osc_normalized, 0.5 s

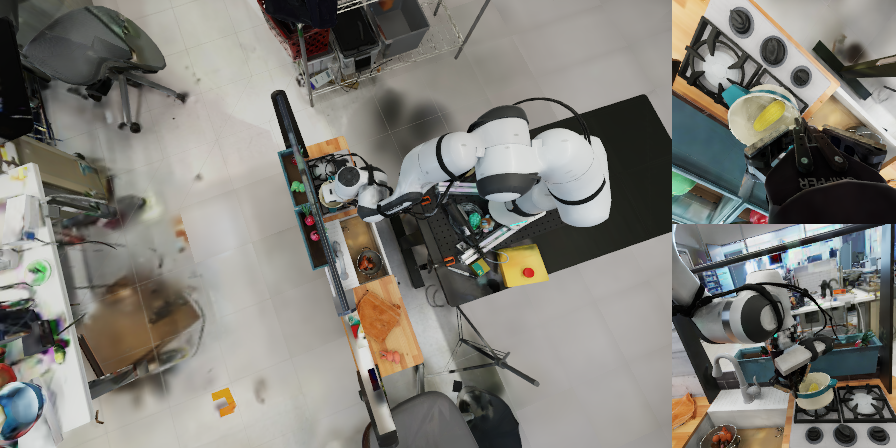R 609 -225 212, 1 -3 -100, -67 74 -3, 7. Camera 721 45 1360, -4 -15 -99, -96 27 0

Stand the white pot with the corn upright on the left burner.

[-0.002, -0.003, 0.000, 0.000, 0.000, 0.000, 1.00]
